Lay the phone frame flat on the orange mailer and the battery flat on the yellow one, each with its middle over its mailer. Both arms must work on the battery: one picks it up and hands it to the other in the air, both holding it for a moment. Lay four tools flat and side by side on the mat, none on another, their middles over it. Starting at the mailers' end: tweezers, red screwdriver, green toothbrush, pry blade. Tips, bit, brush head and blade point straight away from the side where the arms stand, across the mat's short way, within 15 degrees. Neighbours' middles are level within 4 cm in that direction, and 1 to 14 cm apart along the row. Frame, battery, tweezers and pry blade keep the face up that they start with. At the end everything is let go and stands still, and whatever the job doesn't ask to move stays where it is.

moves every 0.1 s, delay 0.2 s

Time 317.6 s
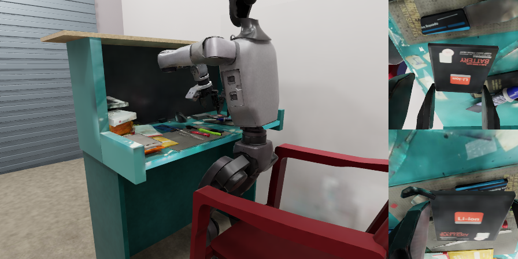C514 R530556518473594482555500417058e569483546 L517548510528594519444500583081e476496476

R498499500
hold
hold
hold
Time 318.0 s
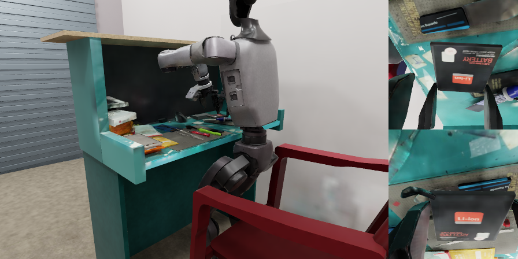C514 R529555518472594482555501417058e569483546 L517548510528594519444500583081e476496476

L502508502500502500500
L504517503
L504521505500502500500
L503520504e504500506
L502515504e503494506
L502512501
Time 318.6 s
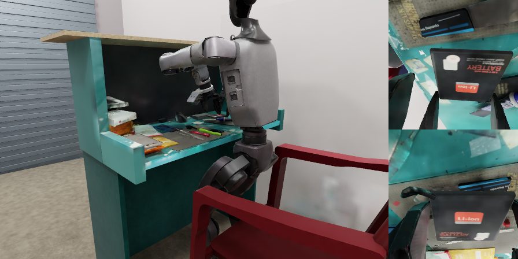C514 R529555518472594482555500417058e569483546 L519553511529594518446501584081e477498478

L502508498
L501504499
L500502499500500500464
L500502499500500500464
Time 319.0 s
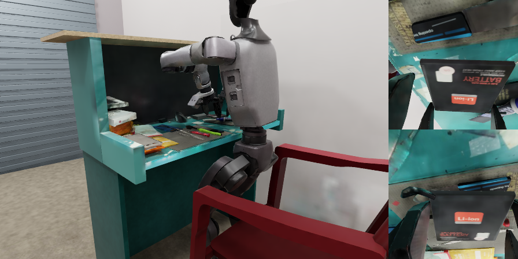C514 R529555518472594482555500417058e569483546 L520556512528594518446500584081e478497479

L500502499500500500479
L500501500500500500485
L499501499500500500485
L500501499499500500485
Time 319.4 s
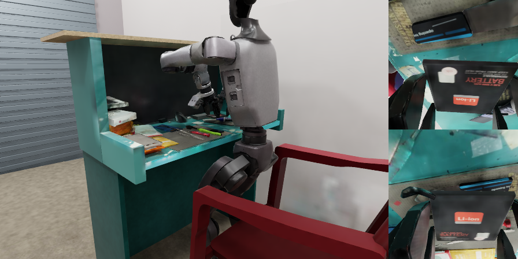C514 R529555518472594483555501417058e569483546 L520556512529594518446500584062e478497479

hold
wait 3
R500500500499500500515
R500500500499500500515
R500500501500500500510
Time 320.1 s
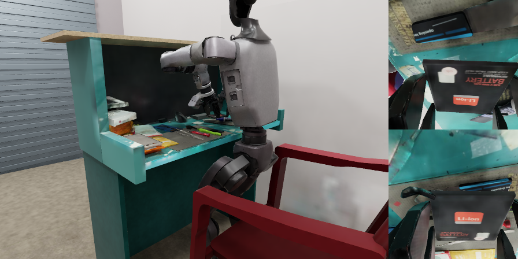C514 R529555518472594482556500417061e569483546 L520556512529594518446500584062e478497479

R501501504
R501501503
R501501502
R501496502
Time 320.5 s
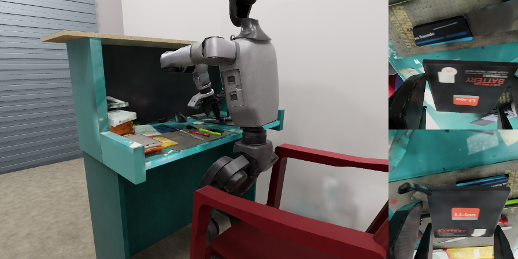C514 R529555518472594481556500417071e569482546 L520557512528594517446501584062e478497479

R501492502
R502486502 L489499494
R503484500 L477500486e486482481
R505481503499500499505 L463500470501486501490e478482459
